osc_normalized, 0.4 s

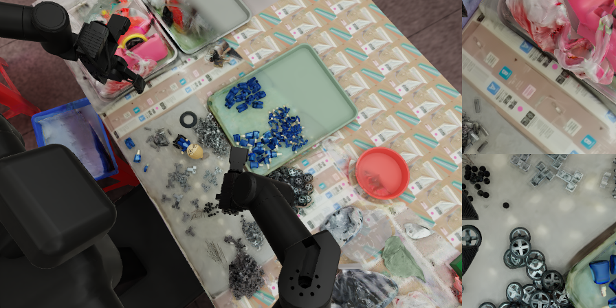R 324 -104 73, 0 0 -100, 71 -70 0, 26. L 254 366 158, 1 -1 -100, 60 -80 2, 108. Camera 245 -191 1117, 15 20 -97, 81 -59 0

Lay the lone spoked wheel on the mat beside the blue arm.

[-0.365, 0.524, 0.098, 0.110, -0.011, 0.143, 0.72, 0.000, 0.000, 0.000, 0.000, 0.000, 0.000, -1.00]
